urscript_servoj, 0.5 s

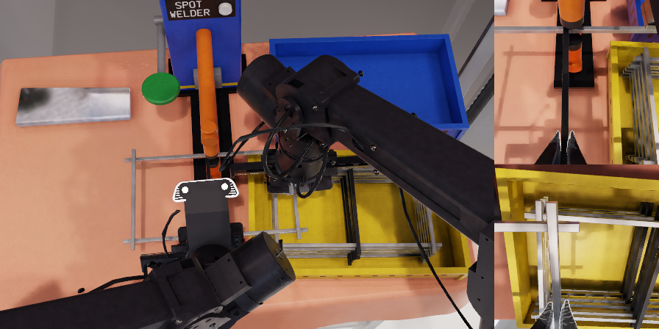R joints 36 109 89 -67 0 36, 299 -94 118, -1 0 -100, -1 -100 0, 5. L joints -65 97 59 -27 -43 -56, 255 20 114, 71 0 -70, 1 -100 1, 5. Camera 1 -3 868, 41 -4 -91, -8 -100 1
servoj([0.6309, 1.8941, 1.5472, -1.1733, 0.0045, 0.6230]) # right
rq_move(241) # right
servoj([-1.1388, 1.6851, 1.0299, -0.4792, -0.7469, -0.9847]) # left
rq_move(240) # left

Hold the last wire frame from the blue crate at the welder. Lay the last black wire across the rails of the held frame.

servoj([0.6307, 1.9021, 1.5237, -1.1422, 0.0042, 0.6208]) # right
rq_move(255) # right
servoj([-1.1370, 1.7143, 1.0241, -0.4314, -0.7319, -0.9682]) # left
rq_move(255) # left
